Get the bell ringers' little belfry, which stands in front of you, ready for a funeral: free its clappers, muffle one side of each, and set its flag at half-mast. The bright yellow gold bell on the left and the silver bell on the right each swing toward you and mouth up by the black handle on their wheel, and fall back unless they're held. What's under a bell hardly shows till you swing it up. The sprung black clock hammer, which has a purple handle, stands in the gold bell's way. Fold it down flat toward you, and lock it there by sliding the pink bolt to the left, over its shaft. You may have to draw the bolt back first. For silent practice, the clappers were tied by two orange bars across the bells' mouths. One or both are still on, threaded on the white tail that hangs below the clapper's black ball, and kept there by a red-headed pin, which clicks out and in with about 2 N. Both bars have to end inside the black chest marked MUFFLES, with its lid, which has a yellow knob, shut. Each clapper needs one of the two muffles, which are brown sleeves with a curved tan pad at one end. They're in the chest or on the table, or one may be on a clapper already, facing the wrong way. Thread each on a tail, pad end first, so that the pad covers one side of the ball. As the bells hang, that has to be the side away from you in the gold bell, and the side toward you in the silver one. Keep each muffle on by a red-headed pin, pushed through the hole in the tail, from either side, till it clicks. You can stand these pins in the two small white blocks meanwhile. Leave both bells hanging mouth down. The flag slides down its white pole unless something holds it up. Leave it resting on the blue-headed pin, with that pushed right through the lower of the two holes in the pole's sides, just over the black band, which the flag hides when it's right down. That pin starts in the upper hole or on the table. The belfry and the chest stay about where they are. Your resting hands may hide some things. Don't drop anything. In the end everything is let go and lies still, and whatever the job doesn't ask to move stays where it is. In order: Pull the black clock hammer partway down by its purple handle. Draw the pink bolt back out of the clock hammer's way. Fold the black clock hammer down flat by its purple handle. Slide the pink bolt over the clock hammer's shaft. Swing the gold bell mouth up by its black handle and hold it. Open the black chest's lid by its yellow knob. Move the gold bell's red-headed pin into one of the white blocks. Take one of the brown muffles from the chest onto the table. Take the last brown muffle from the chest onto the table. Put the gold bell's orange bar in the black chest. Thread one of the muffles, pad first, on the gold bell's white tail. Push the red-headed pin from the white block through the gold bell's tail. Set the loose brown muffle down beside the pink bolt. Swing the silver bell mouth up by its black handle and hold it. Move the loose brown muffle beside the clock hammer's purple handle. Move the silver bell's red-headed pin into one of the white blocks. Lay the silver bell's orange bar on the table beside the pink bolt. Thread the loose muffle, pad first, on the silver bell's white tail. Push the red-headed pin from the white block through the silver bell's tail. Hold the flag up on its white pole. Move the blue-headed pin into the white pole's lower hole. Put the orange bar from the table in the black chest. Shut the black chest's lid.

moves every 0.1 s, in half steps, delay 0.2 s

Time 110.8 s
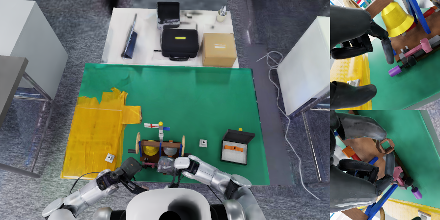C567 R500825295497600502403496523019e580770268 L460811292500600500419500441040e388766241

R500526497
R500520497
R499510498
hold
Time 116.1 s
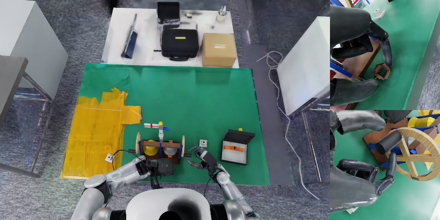C567 R532799315402521505507508599020e595779232 L499831295500600500401500511019e425767267

R499500498500498500484 L500500500500500500484
R499500498500498500484 L500502500500500500484
L500502500
L498500501
L497500500
hold
L498486501
L498470501
L490446504500500494490
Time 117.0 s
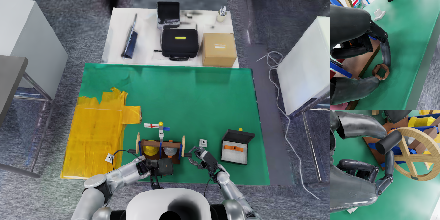C567 R532799315402521505507508599020e595779232 L499829294500600499401500511019e423766267

L481434503499500490490
L440434505501494480490
L406436505503488470490
L378470495501474480490
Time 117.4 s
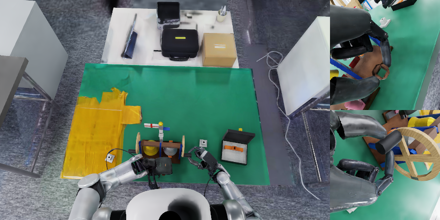C567 R532799315402521505507508599020e595779232 L495817294509600499401509511019e413765264

L374496483501462492490
L373524486498460507490
L375540498496460520490
L391546506496466522490
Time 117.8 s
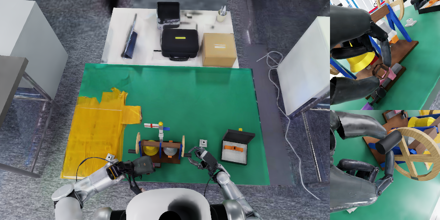C567 R532799315402521505507508599020e595779232 L470814294516599504402516488019e392763253

L405548507496472522490
L446530505496484514490
L483510502498494504490
hold
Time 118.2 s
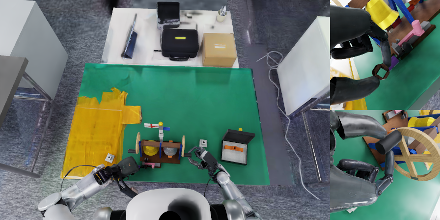C567 R532799315402521505506508599020e595779232 L452822295501600503405502468019e384761246

hold
hold
L500512500
L500526500
L500534497
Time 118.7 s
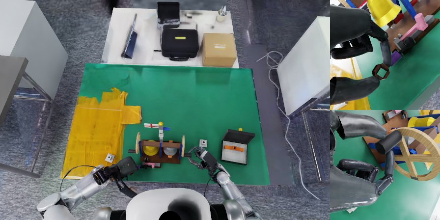C567 R532799314402521505506508599020e595779232 L452823295501600504405502468019e385761246

L500534497
L500528497
L500522497
L500512497
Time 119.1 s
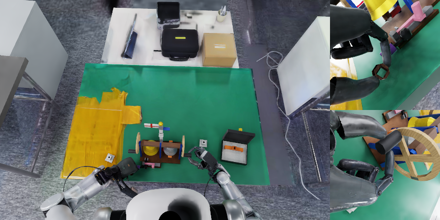C567 R532799314402521505506508599020e595779232 L452830295501600504406502467019e387763246

L502504499
hold
hold
hold
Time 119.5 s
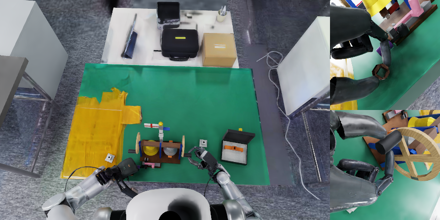C567 R532799314402521505506508599020e595779232 L452831295501600503406502467019e387764246

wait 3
R500488503 L500500500500500500521
R501476504 L500500500500500500521
R501466510 L499480498500500500516
R502462517 L499462498
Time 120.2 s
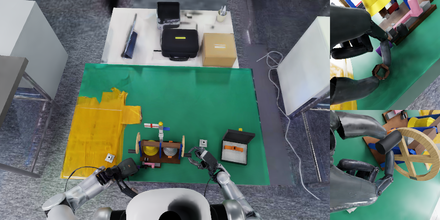C567 R532798315402521504506508599020e595779232 L452831295501600503405502468030e387763246

R503462524 L501436502503496492500
R504464531 L506418500507490483500
R505470539 L525400504508474461500
R506474543 L543388510507460441500
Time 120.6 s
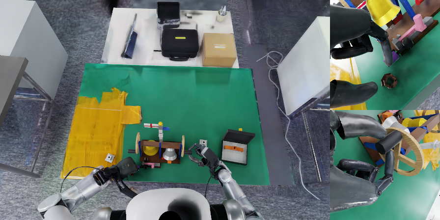C567 R532791319402521503505509599020e596778235 L454816295512599507408513462032e383762242

R506482546 L561392524500452436500
R507490547 L573400537491452439500
R507500547 L586400547490458440500
R508508546 L590400551488462441500
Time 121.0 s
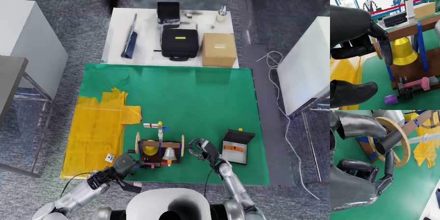C567 R532788327402520503505507600020e595778241 L468793302550585516440547435032e387766237

R509518543 L587402559484468439500
R507526542 L582402569481470436500
R506534534 L562422565484474445500
R507538529497504497490 L549440553486482454500
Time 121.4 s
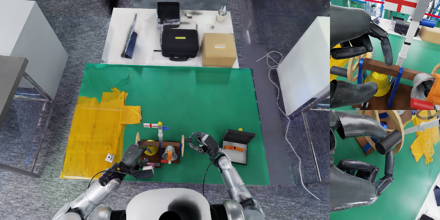C567 R532790335402519504505507600020e592777248 L485774314577560522481555419032e403774239

R506538519496504495490 L524470530493490477500
R505536512 L505488512498496494500
R504522507 L497500503
R504510505
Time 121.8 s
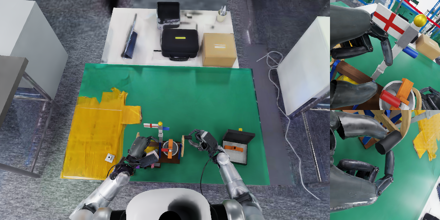C567 R533795338402520505506508600020e590776252 L489769319584549524494553415033e413777241

R503504503
R503502503
hold
hold
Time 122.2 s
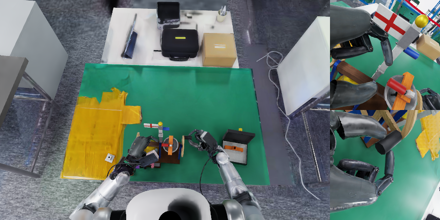C567 R533797338402521505507508599020e589776253 L489769319584549524494553415033e414777241

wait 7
L515512502506500500500
L528526505510500499500
L537530505507502499500
L538526507
L535518509
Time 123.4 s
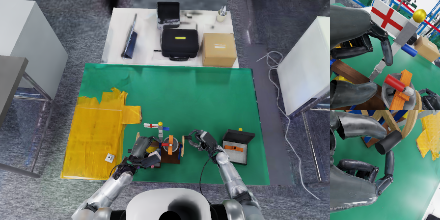C567 R533797338402521505507508599020e589776253 L494773321584547527494557418033e417778242

L531514508
L518506505
L507500502
L501498502503500500465
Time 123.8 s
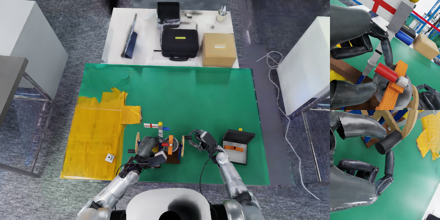C567 R533797338402521505507508599020e589776253 L499776322584547526494557418033e421778243

L501498502503500500465
L500500500500500500489
L502500499500500500489
L502500499500500500489
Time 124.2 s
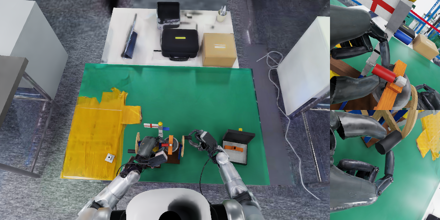C567 R533797338402521505507508599020e589776253 L499776322584547527494557418014e421778243

L500500500
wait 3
L492500499
L482500500
L467500502
L460500503
L433508482507500523490
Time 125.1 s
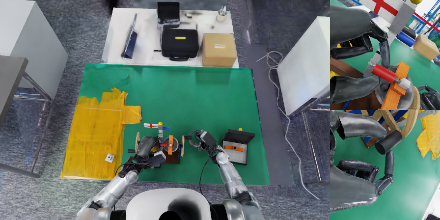C567 R533797338402521505507508599020e589776253 L495776322584547526494557418014e417777242

L411520459511498546490
L391538452512498562490
L385552454511498567490
L379558465510500571490
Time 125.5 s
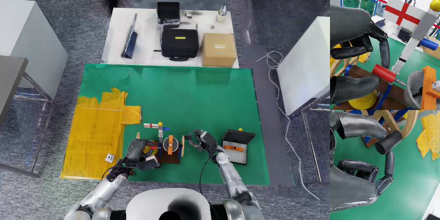C567 R533797338402521505507508599020e589776253 L478779316568567531478558422014e403774238

L377560470508502573490
L378554482508504576490
L379554489506506577490
L378548506506504577490e457460503
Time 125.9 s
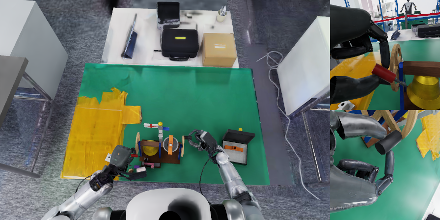C567 R533797338402521505507508599020e589776253 L450793310518591537446540426014e383763234

L379548516504502577490e473470508
L385554530500494569490
L390560538500486564490
L433552527500490540490
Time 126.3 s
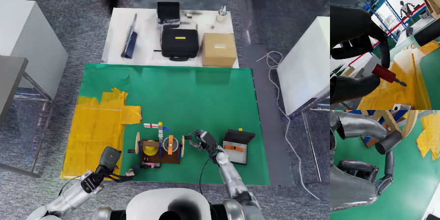C567 R533797338402521505507508599020e589776253 L428803313474589538433512427014e377758235

L475544514500496516490
L495524507
L498508501
L501498502
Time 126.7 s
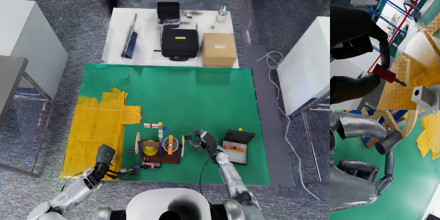C567 R533797338402521505507508599020e589776253 L418812317456582536436499423014e379759238

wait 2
L503510503497494505490
L505520503495488512490
L508524503497492508490
L505524503498496504490
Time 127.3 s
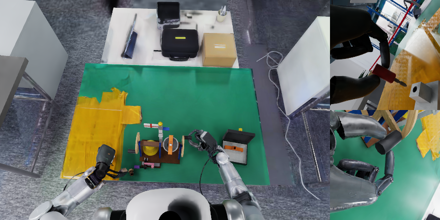C567 R533797338402521505507508599020e589776253 L419814317450580532440494420014e381761239

L501524502
L503524500
L500524500
L502522499
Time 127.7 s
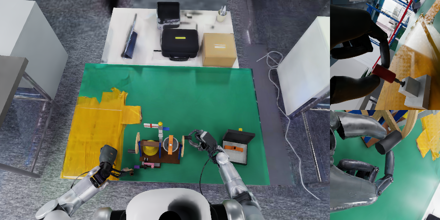C567 R533797338402521505507508599020e589776253 L419818317448580531441493420014e384763240

L502514499
L502506499
hold
hold
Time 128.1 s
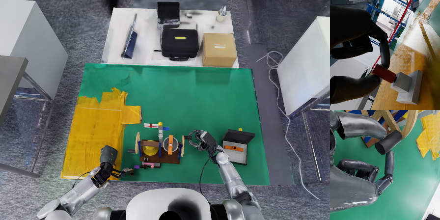C567 R533797338402521505507508599020e589776253 L419821318448580531441493419014e385764240

hold
L502502499500500500521
L502502499500500500521
L502500499500502500514
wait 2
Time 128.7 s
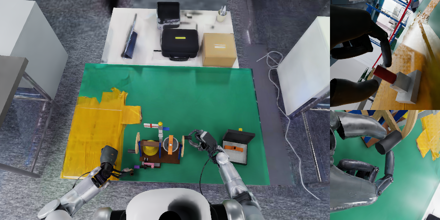C567 R533797338402521505507508599020e589776253 L419821317448580531441493420027e385764240

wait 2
L509484495
L519470488
L535450488500504497500
L545434490500508494500
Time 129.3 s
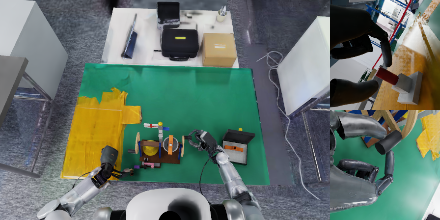C567 R533797338402521505507508599020e589776253 L422817316449580532440493420027e384763240

L561410505499518490509
L574392517498528486509
L584382517495536486505
L589386510491542487500
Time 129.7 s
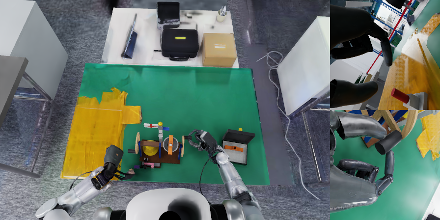C567 R533797338402521505507508599020e589776253 L434802315459584536430495429033e384761245

L603396508488546486500
L613406507485548489500
L621416508488546489500
L624424511491544487500
